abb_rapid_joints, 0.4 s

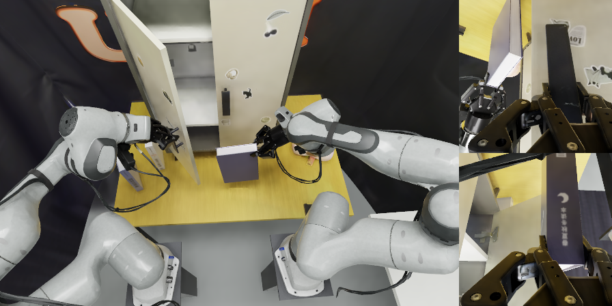R joints 61 -44 -64 -162 8 143 -91, 359 -128 403, 0 70 -71, -100 0 0, 37. L joints -43 -68 37 -165 14 135 34, 354 156 555, 36 -54 -76, 84 55 0, 32. Camera -154 -5 1313, 49 -3 -87, -7 -100 -1
T_ROB_R: MoveAbsJ [60.8,-44.3,-64.4,-162.1,8.1,142.5,-91.5], vmax, fine, tool0;
T_ROB_R: g_MoveTo 37.3;
T_ROB_L: MoveAbsJ [-43.3,-68.4,37.4,-164.9,14.4,135.2,33.7], vmax, fine, tool0;
T_ROB_L: g_MoveTo 31.7;

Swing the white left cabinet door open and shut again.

T_ROB_R: g_MoveTo 0.0;
T_ROB_L: MoveAbsJ [-45.2,-73.7,47.9,-157.4,15.7,118.1,51.7], vmax, fine, tool0;
T_ROB_L: g_MoveTo 0.0;
